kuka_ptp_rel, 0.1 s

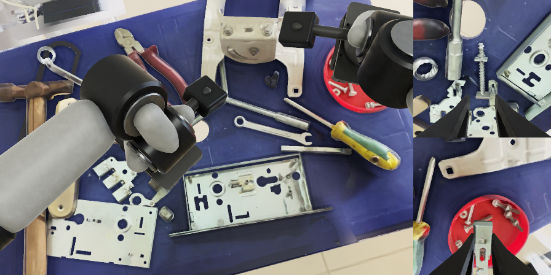R joints -52 20 -55 -72 -17 47 -61, 576 -124 76, 18 2 -98, 97 -20 17, 17. L joints -43 32 -50 -92 67 85 16, 425 133 61, -1 1 -100, -65 -76 0, 26. Camera 292 30 674, 26 7 -96, 5 -100 -6

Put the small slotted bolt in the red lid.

R: PTP_REL {A1 0.16, A2 -0.04, A3 0.51, A4 0.80, A5 -0.16, A6 -0.64, A7 -0.03}
R: GRIP(0.0)
L: PTP_REL {A1 -1.63, A2 -0.34, A3 -2.22, A4 1.99, A5 1.69, A6 -1.97, A7 0.66}
L: GRIP(26.5)
